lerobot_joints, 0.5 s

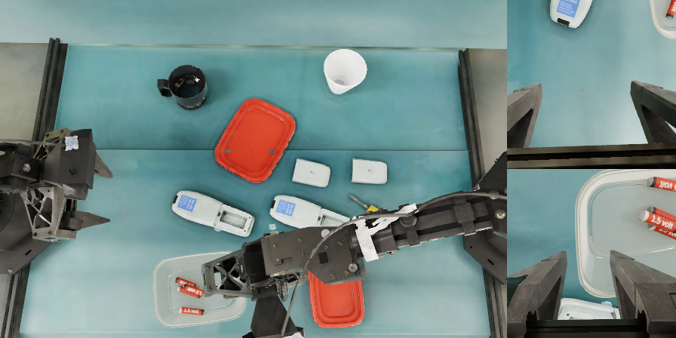R joints 11 25 -1 4 52 -90, -108 26 72, -11 22 -97, -14 96 23, 32. L joints 2 -44 56 0 50 0, 10 241 157, 2 -46 -89, -100 -4 0, 66. Camera -144 7 835, 29 1 -96, 2 -100 0
{"right_j1.pos": 11.5, "right_j2.pos": 24.8, "right_j3.pos": -0.5, "right_j4.pos": 4.2, "right_j5.pos": 52.1, "right_j6.pos": -90.1, "right_grip.pos": 48, "left_j1.pos": 1.8, "left_j2.pos": -43.8, "left_j3.pos": 56.4, "left_j4.pos": 0.5, "left_j5.pos": 49.8, "left_j6.pos": -0.4, "left_grip.pos": 98}

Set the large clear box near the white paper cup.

{"right_j1.pos": 11.5, "right_j2.pos": 27.7, "right_j3.pos": -0.3, "right_j4.pos": 4.0, "right_j5.pos": 50.7, "right_j6.pos": -90.0, "right_grip.pos": 49, "left_j1.pos": 1.8, "left_j2.pos": -43.8, "left_j3.pos": 56.4, "left_j4.pos": 0.5, "left_j5.pos": 49.8, "left_j6.pos": -0.4, "left_grip.pos": 99}
